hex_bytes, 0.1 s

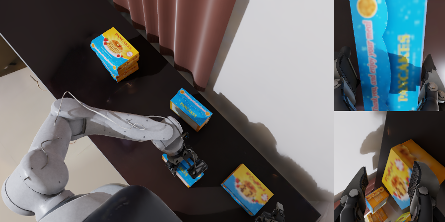R 396 1219 -36, 37 68 63, -34 73 -59, 60. L 66 1249 128, 30 89 -35, -76 0 -65, 89. Camera 1344, 0 96 27, 100 0 0

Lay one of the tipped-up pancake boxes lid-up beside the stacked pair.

8008008008008008007FA82A8077AD800800800502
